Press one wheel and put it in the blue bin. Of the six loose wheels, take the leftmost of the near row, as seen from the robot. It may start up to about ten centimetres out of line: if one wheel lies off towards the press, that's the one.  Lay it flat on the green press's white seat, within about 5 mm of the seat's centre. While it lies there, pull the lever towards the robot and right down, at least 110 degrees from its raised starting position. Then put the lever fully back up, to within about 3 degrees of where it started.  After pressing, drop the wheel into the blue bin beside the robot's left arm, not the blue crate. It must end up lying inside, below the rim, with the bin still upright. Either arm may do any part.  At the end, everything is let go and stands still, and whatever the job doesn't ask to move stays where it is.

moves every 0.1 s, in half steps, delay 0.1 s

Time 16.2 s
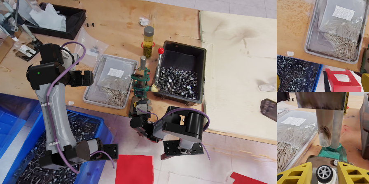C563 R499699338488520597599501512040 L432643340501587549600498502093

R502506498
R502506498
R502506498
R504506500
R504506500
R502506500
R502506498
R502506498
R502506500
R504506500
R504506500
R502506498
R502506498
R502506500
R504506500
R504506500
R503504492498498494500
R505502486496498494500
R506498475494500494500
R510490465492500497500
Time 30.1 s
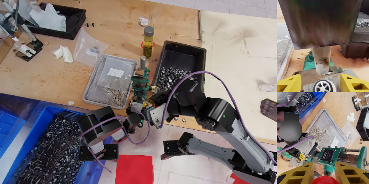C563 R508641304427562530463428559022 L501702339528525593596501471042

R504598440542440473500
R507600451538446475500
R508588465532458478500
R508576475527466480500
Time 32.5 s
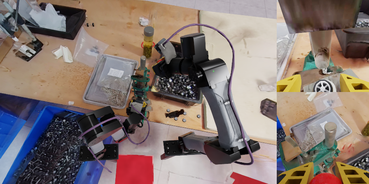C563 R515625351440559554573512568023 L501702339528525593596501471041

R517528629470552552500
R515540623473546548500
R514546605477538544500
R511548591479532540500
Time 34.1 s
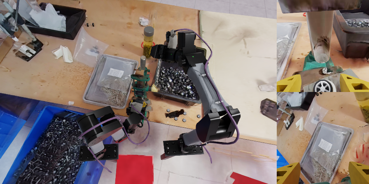C563 R518644381439551561576559526057 L501702339528525593596501471041

R548438446506500496500
R567416421508498493500
R570408415510498493500
R562418419509498491500
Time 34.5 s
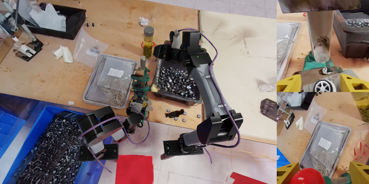C563 R523637376439550561576558528058 L501702339528525593596501471041

R546446441505500492500
R519470457502496494500
R502484468500492496500
R500484472500492498500
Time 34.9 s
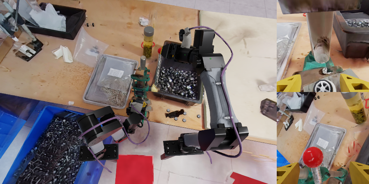C563 R529633372442551563579556527058 L501702339528525593596501471041

R500478476502494498500
R500476478504494500500
R501474480506494500500
R501474480506494500500
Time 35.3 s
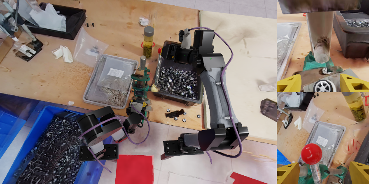C563 R529634371442552563579556526058 L501702339528525593596501471041

R501474480506494500500
R501474480506494500500
R501474480506494500500
R501474480506494500500
R499476480504494500500
R499478482504496502500
R497484486
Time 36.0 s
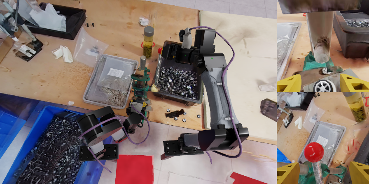C563 R529632370441552562579555529058 L501702339528525593596501471041

R499492490
R500496494
R500496494
R500496494
R500496494
R500496494
R500496494
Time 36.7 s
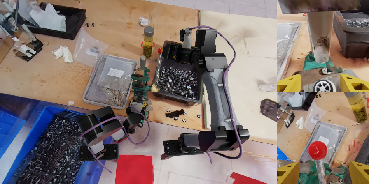C563 R529631369441551562578555529058 L501702339528525593596501471041

R500496496
hold
hold
hold
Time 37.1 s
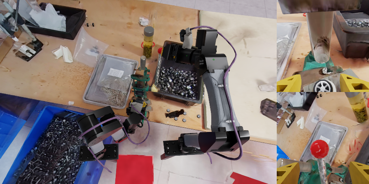C563 R529630368440551562578555530058 L501702339528525593596501471041

hold
L500500500500500500495
L500500500500500500495
L500500500500500500491
L500500500500500500491
L500500500500500500491
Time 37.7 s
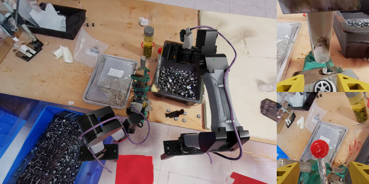C563 R529630368440551562578555530058 L501702339528525593596501471030

L500500500500500500491
L500500500500500500491
L500500500500500500491
L500500500500500500491
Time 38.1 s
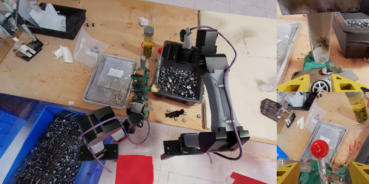C563 R529630368440551562578555530058 L501702339528525593596501471020

L500500500498500500491
L500500500498500500495
L500500500500500500495
L500500500500500500495
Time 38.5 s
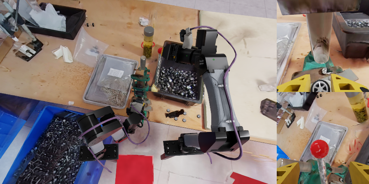C563 R529630368440551562578555530058 L501702339528525593596501471020

L500500500500500500506
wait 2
L500496498
L500492498
L493486486496502500500
L488478475492504503500
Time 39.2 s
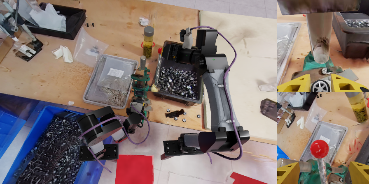C563 R529630368440551562578555530058 L501701339528525593596502471020

L479476457486508503500
L476482446480512505500
L462504445475512512500
L452520447471510516500
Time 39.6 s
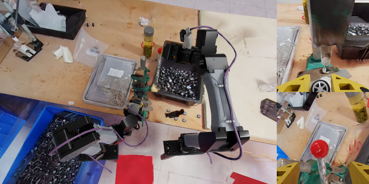C563 R529630368440551562578555530058 L498692333533526591594498466020

L418536470469502518500
L389542492467494518500
L365546518469486518500
L367546525469486516500
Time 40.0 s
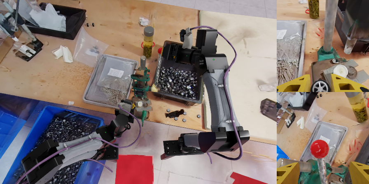C563 R529630368440551562578555530058 L482691333528534590596496472020

L379548525471492516500
L393542522473498514500
L400528525476502508500
L402514533482502503500
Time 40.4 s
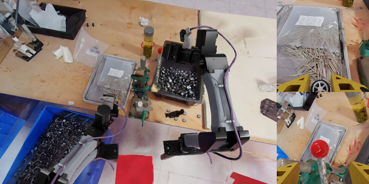C563 R529630368440551562578555530058 L457698339510547588599499489020

L391498540488500501500
L381488547492498501500
L368476535502494502500
L362472528508490503500
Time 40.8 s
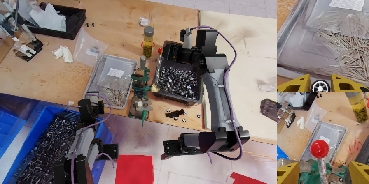C563 R529630368440551562578555530058 L433705342499561579600496504020

L360476500511488507500
L357482484513486507500
L361490458513484509500
L364498442511482509500
